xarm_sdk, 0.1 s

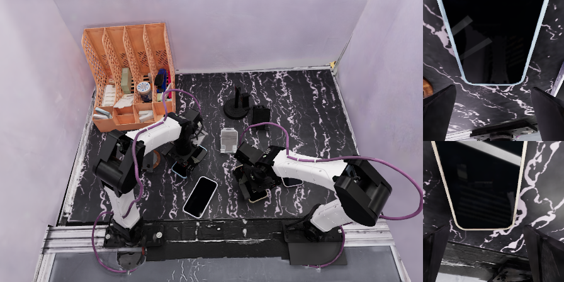R 143 -132 37, 16 4 -99, 37 -93 2, 89. L 244 153 37, -1 2 -100, -59 -81 -1, 89. Camera -183 17 957, 50 1 -86, -2 -100 -3
right.set_servo_cartesian([142.9, -132.0, 36.7, 179.1, -9.3, 21.7])
right.set_gripper_position(850)
left.set_servo_cartesian([244.4, 152.7, 36.5, -179.6, 1.1, -36.3])
left.set_gripper_position(850)

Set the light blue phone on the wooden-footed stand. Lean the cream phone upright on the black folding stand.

right.set_servo_cartesian([148.7, -123.6, 23.2, 180.4, -11.3, 21.4])
left.set_servo_cartesian([249.0, 149.3, 20.8, -179.9, 0.4, -36.8])
